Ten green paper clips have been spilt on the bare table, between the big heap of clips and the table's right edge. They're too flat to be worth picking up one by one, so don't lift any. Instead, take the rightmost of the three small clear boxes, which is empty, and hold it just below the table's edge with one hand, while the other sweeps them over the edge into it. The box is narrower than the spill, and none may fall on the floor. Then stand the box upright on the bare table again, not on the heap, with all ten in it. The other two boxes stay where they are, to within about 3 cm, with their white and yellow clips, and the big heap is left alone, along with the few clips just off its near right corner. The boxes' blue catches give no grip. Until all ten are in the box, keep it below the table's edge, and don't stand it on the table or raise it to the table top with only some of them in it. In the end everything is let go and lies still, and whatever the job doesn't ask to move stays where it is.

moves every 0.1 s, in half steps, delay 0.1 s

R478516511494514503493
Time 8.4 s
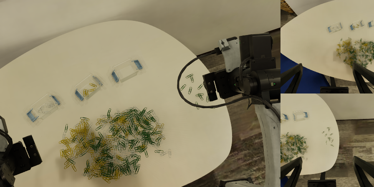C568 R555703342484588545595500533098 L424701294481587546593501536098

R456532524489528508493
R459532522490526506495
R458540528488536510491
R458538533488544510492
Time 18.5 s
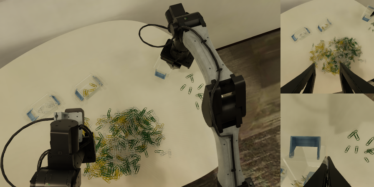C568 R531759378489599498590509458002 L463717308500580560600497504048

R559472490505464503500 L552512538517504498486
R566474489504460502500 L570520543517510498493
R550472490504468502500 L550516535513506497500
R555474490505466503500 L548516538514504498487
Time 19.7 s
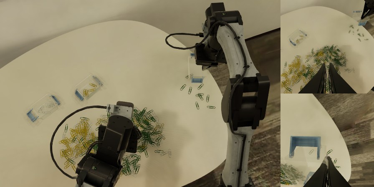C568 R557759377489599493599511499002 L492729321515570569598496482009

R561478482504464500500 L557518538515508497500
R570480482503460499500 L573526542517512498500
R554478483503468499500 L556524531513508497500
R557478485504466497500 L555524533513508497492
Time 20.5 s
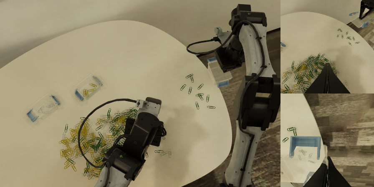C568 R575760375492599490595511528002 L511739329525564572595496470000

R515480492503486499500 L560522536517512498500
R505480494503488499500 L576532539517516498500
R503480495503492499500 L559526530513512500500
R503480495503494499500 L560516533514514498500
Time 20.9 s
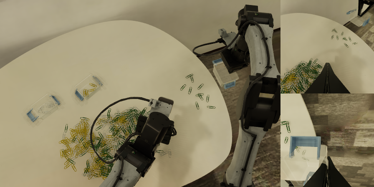C568 R578760374492599490594511533002 L520746332529562573593497465000

R503480495 L567506539519514494500
R503480495 L579510543521516495500
R503480495 L570508534516514495500
R502480496 L563502530516514495500
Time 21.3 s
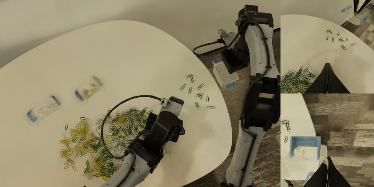C568 R578760374492599490594511534002 L528752336533560573591499459000

R501482498 L554494530517512493500
R503482499 L554494530517512493500
R502486501 L548500525513512496500
R502488501 L544498520511510497500
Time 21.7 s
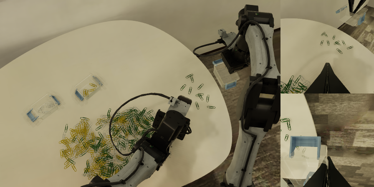C568 R578759373493599489593511535002 L534755339537556574590500455000

R502488501 L540494518509510496500
R501488503 L536492517509508496500
R501488503 L536496514509508496500
R501488503 L534500513508508497500
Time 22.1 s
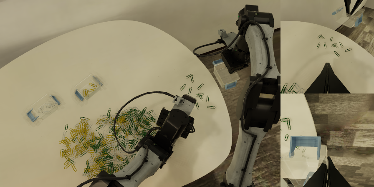C568 R578759373493599489593511535002 L537756341539554575588501453000

R502488501 L534502513506508497500
R502488501 L528498512506508497500
R502490501 L524494510506506497500
R502492501 L519492507506506497500
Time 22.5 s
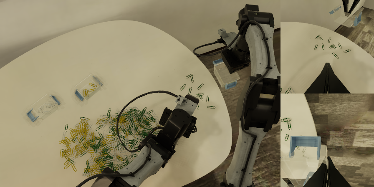C568 R578758373493599490593511535002 L539757342540553574588501452000

R502492501 L519492507506506497500
R502494501 L517494506504506497500
R502494501 L517494506504504497500
R502494501 L515496506
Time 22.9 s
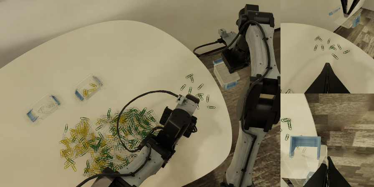C568 R578758373493599490593510535002 L540757342541552575587501451000

R502494501 L515496506
R502494501 L515496506
R502494501 L515496506
R502496501 L515496506
L513496505
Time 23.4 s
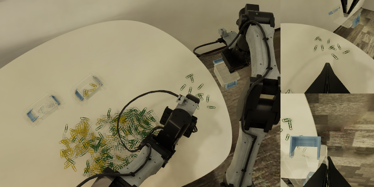C568 R578757373493599491593510535002 L540756342541552575587501451000

L509496505
L505498503
L504498502
hold
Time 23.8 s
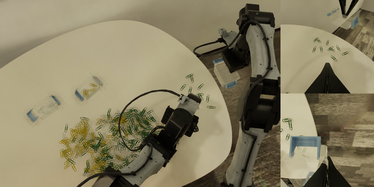C568 R578757373493599491593510535002 L541756343542551575587501450000

hold
R524516492500502504500
R547532484498506508500
R562546476496508512500
R558564478495510518500
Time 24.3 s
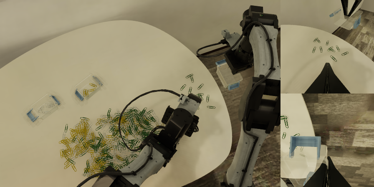C568 R582759372492599490593511534002 L541756343543551575587501450000

R541576485495506522500
R520576492496502525500
R499594497493500530500
R484616496488498537500
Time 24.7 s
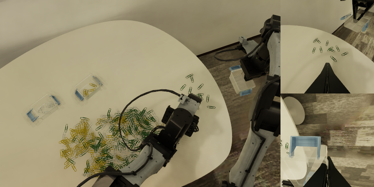C568 R593765369485598491594517529002 L542756343543551575586501450000

R477628493484498539500
R472630490484498539500
R473624491485500537500
R474608493489500535500
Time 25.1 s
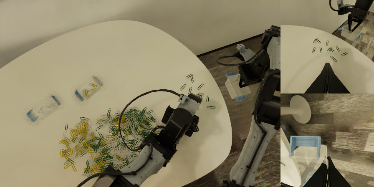C568 R591780369472595485590532529002 L542756343543551575586501450000

R468600492491500531500
R465586493494502529500
R467566494494502524500
R459550488494502520500
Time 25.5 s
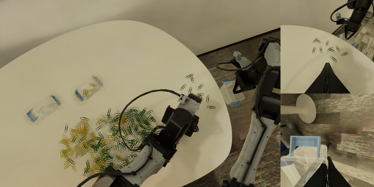C568 R589791368462591482586542528002 L542756343543551575586501450000

R454540481494502517500
R455534479493502514500
R455524479494502512500
R459514488495502509500
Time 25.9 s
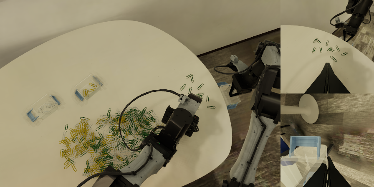C568 R586795366458589481584546528002 L542756343543551575586501450000

R461508489495504509500
R464500491498506508500
R466494492498506508500
R471494494498506508500
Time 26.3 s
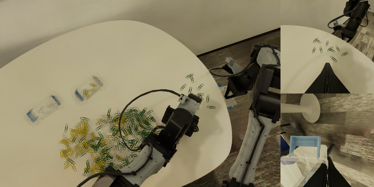C568 R582797365457588479584547528002 L542756343543551575586501450000

R475494496498506508500
R476494494496506507500
R477496493496506507500
R479496493496506507500
